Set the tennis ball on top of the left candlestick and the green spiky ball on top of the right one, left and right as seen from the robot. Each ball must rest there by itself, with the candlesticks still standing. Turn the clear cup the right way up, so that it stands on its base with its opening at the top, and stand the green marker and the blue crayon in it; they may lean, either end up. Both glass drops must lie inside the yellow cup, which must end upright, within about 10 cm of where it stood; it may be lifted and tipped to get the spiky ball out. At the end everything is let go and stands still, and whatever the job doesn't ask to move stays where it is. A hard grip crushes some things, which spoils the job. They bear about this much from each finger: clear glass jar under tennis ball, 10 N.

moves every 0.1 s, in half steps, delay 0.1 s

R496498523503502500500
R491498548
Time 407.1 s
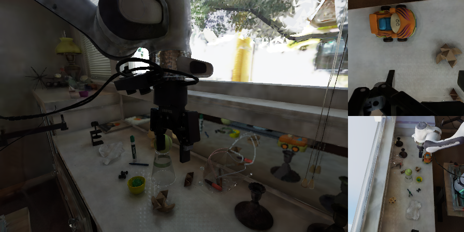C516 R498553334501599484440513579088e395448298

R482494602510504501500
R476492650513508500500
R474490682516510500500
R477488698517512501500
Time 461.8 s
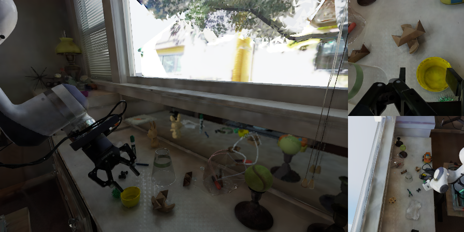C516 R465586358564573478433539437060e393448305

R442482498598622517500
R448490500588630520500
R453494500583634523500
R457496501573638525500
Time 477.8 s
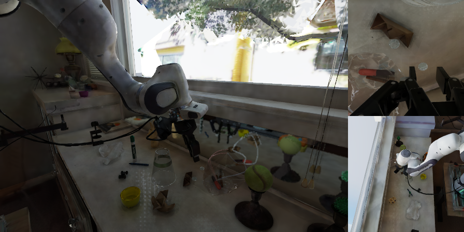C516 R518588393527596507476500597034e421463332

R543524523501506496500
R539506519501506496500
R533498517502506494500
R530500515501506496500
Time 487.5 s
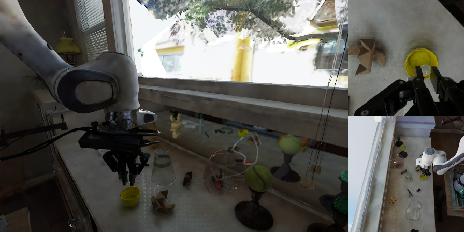C516 R465583355500600499401500512018e393448296

R507500504
R504502501
R503504500
R502504501
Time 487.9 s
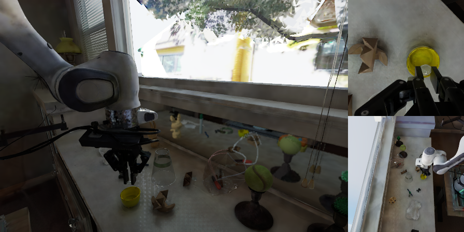C516 R466583356500600500401500513018e393448296

R502504501
R502504501
R502504501
R500504500
R500504500
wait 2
R497518497
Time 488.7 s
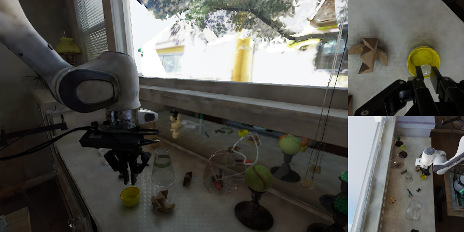C516 R466583356500600500401500513018e393448296

R493534496
R491548495
R490556494
R491550495
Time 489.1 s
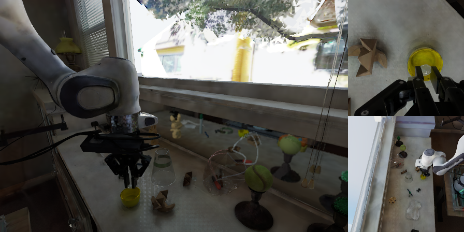C516 R466587356501600500401501513018e395448298

R493542496
R494526498
R494514498
R493506499
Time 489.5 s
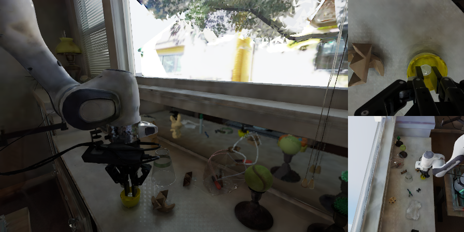C516 R466593355501600499401501513018e399448302

R494500500
R493500499503502503514
R493500499503502503506
R494500500503500503506
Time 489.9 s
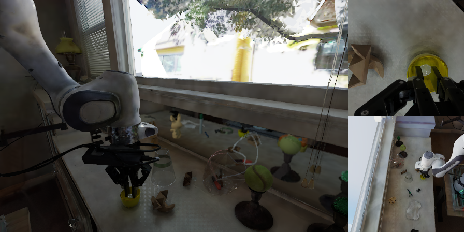C516 R466594355500600499401501514021e400448303

R494498500
R497498500
hold
hold
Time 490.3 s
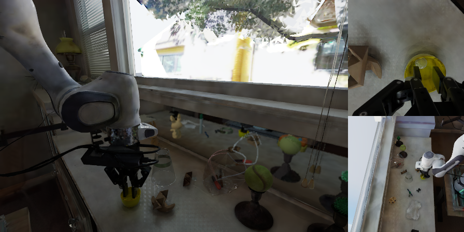C516 R465594355500600500401500514023e400448303

hold
hold
hold
hold
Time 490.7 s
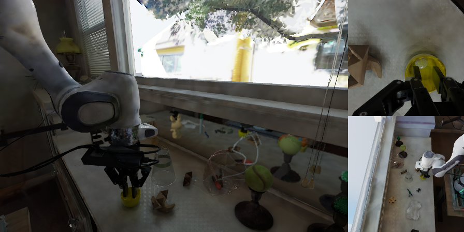C516 R465594355500600500401500513023e400448303

hold
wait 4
R500480500500504500500
R500460500500508500500
R526438501500542500500
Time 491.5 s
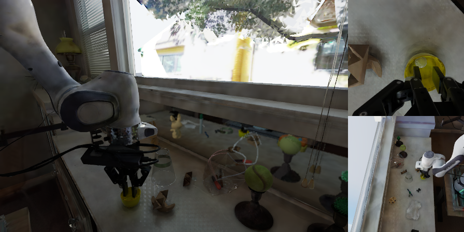C516 R465593355500600501401500513023e399448302

R550420500499576502500
R605430503496608502511
R651448504496624502511
R680482516495634503508
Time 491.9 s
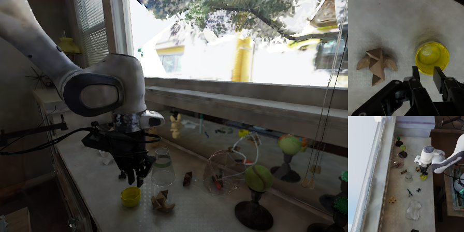C516 R473583356501600503412500547030e397448299

R694516528494638508500
R688552560492642509500
R680578587491646511500
R648592612491634511500
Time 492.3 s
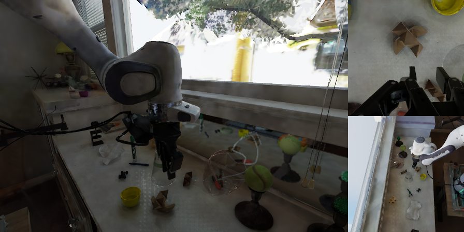C516 R497579359503600505462497593034e408451309

R623596627491620511500
R585584614492590509500
R560570593494566508500
R536548557492540506500
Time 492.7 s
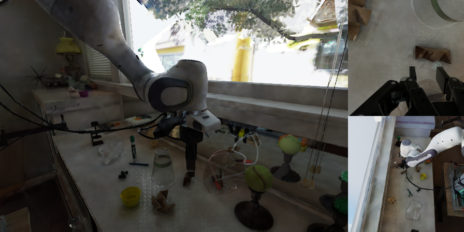C516 R513589375502600503517497598034e423460325

R522532529492524506500
R514520512495512506500
R507516504495508506500
R503518503495506506500
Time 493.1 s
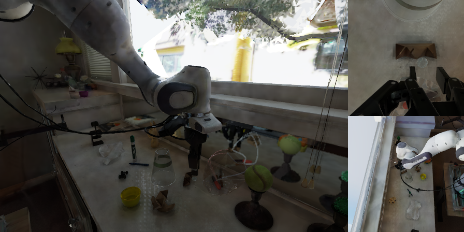C516 R517591380502600502528497596034e427465330

R500520503495506506500
R502520504496504505500
R502516504
R502510504
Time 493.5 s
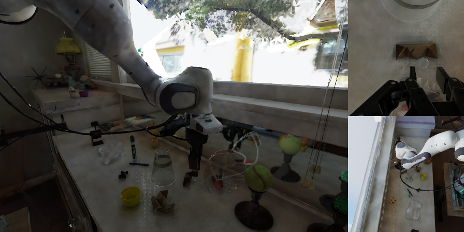C516 R517593380500600501530499595034e428466331

R500502503
hold
R497496500
R497496500
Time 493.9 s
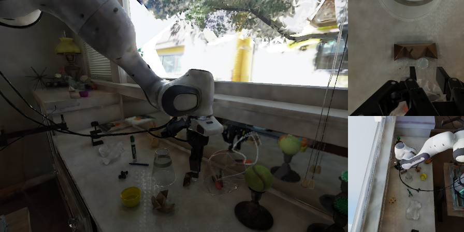C516 R518594380500600500531500595034e429467332

R496496499
R496496499
R496496499
R496496499
R496496499
R496496499
R496496499
R497498497
R497498497
R495500496
R495502496
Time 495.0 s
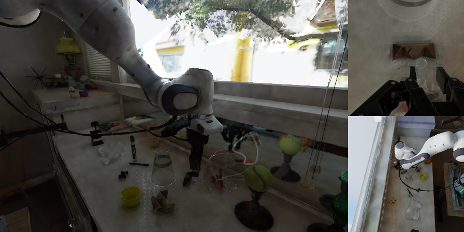C516 R518594381500600500531500595034e428467332

R495502496
R500500497
R501500498
hold
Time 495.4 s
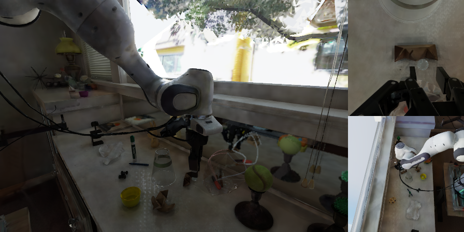C516 R517594380500600500531500595034e428466331

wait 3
R500514500
R501526498
R501536498
R504542501
R510540503
R513538506
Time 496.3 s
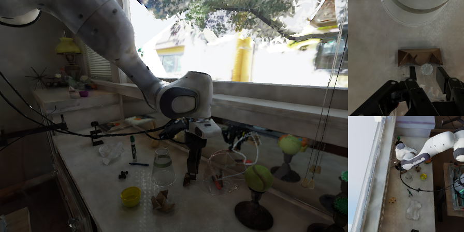C516 R515597379498600500531501595034e429467332

R515530507
R515522507
R515518507
R515514507
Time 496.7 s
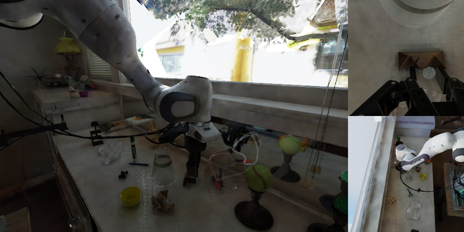C516 R515599379498600499531501595034e429468332

R515514507
R515514507
R513514506
R512510505
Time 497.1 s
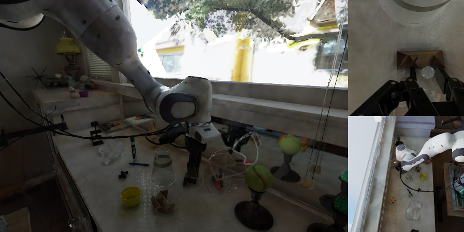C516 R516600379499600500531500595034e430468332

R509506505
R507500504
R500500500
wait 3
R500500500500500500466
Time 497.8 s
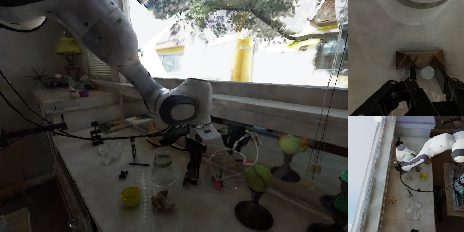C516 R516601379500600500531500595034e430468333

R502498501500500500466
R500500500500500500470
R499500502500500500479
R499500502500500500483
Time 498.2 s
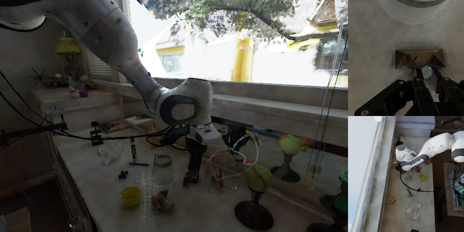C516 R517600379500600500531500595018e430468333

R499500502500500500483
R498480499500498500483
R497462497499494502490
R476428469499468502490
R454396443499440502490
R420390403497414500490
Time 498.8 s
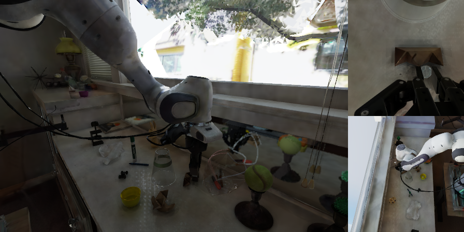C516 R517598379500600501523499597018e429467331

R389396374497400500490
R350422371496386502490
R324444380496374502490
R304466413497368500490
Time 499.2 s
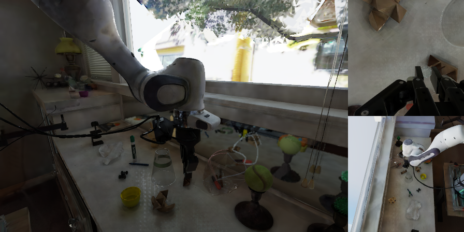C516 R506586366500600501474499596018e418457319

R298478442498364499490
R312486462500376497490
R331490470501388496490
R371490472502416494490
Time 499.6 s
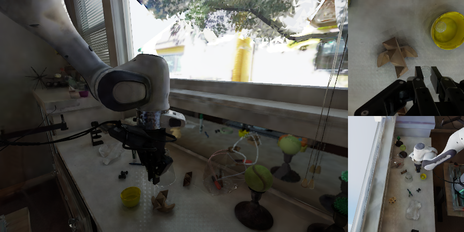C516 R480585359497600499421498561018e403449306

R405488472502438494490
R444488476502462494490
R470486483500480494490
R486488488500490494490
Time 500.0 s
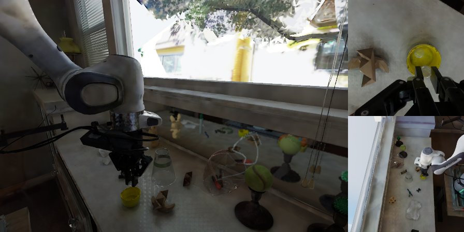C516 R466585356498600500406498534018e395448299

R494490492500494494490
R495492493500496494490
R495492493
R495492493
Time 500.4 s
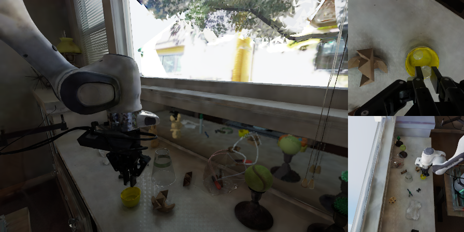C516 R466585356499600499405499531018e393448298

R495492496
R497494497
hold
hold
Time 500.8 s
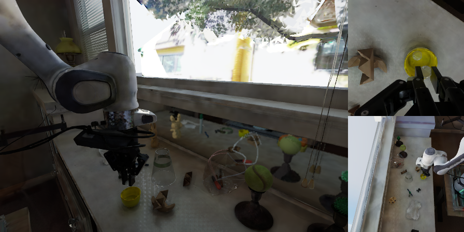C516 R465583355501600500405501530018e392447296

hold
R503502500
R503502500
hold
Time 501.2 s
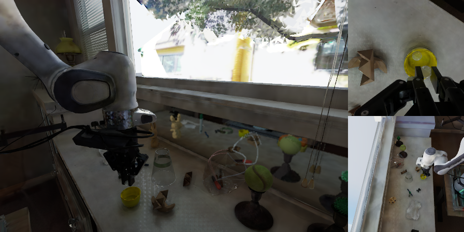C516 R465583355501600500405501531018e391447296

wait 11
R503500503
hold
R503516503
R504534501
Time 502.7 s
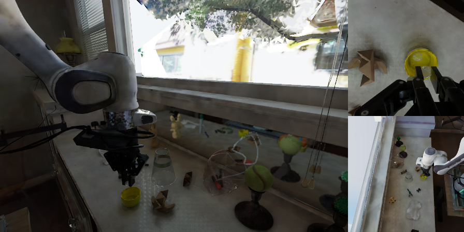C516 R465584355501600500405501531018e393448297

R502548501
R500554500
R497550497
R497544497
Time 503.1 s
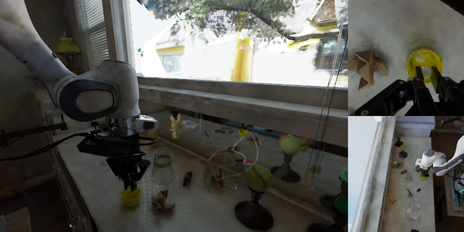C516 R466589355501600499405501531018e396448300

R494528498
R494516498
R494506498
R496500499
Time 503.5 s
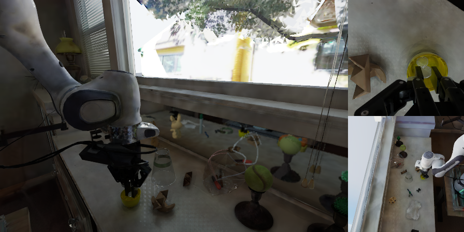C516 R466594355501600498405501531018e399448303

R496500499503500503514
R493500499503500503506
R493500499503498503506
R493500499
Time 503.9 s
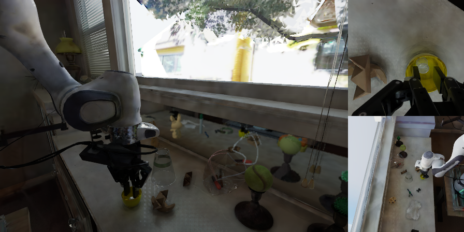C516 R466594355501600499405501531023e399448304

R493500499
R494500500
R496498499
hold
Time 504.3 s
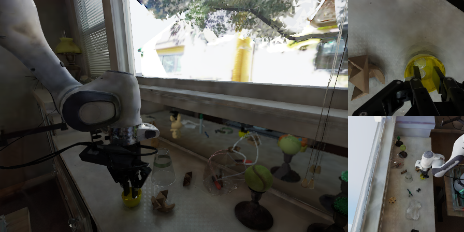C516 R466594355500600499405500531023e399448304

hold
hold
hold
hold
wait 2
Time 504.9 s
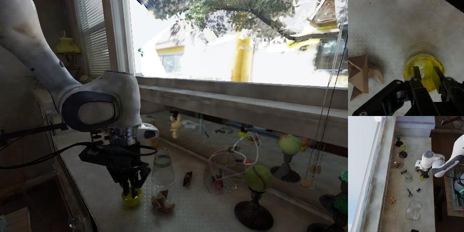C516 R466594355500600500405500530023e399448303

hold
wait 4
R500484500
R500464500499500502500
R504428514490486515500
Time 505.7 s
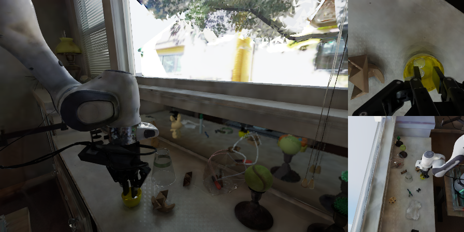C516 R466593355500600500405500530023e398448302

R509396526484474528500
R537372555495460537540
R565362578510450540540
R582380593541446532540
